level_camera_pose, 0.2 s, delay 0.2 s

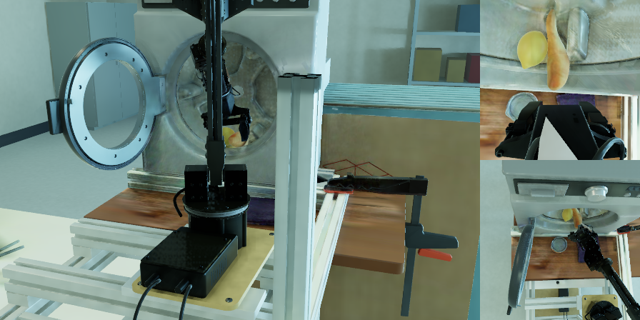R -19 243 968, 22 93 30, 96 -15 -24, 47. Camera 392, 0 29 96, 100 0 0
R495561492522593530596485476047

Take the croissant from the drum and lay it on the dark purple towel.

R497564500525593527592486463046
